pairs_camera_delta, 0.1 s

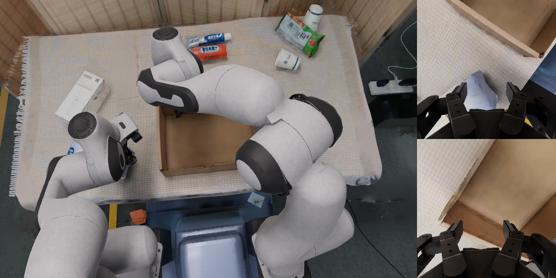R -131 -106 1119, -5 53 85, 65 66 -37, 60. L -270 38 1052, 6 21 97, 62 76 -21, 60. Camera 1184, -1 -30 -95

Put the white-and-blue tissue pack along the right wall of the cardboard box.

R: position x=-46 y=+8 z=-3 rotation rx=-3.3 ry=-5.4 rz=-3.9 grip=-1 | L: position x=-30 y=+10 z=+6 rotation rx=-0.2 ry=-2.7 rz=-6.3 grip=+1
